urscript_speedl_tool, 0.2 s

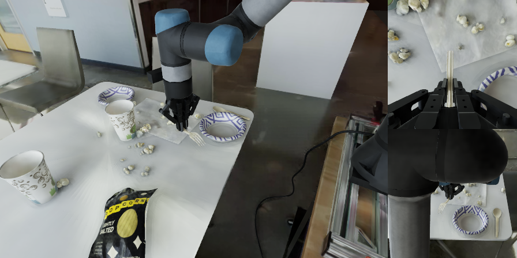R -52 386 518, 0 100 0, 77 0 63, 8. Camera 457, -3 62 79, 100 4 0

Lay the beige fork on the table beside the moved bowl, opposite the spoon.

speedl(in_tool([-0.181, 0.016, 0.010, 0.00, 0.00, -0.78]), a=5)
rq_move(255)
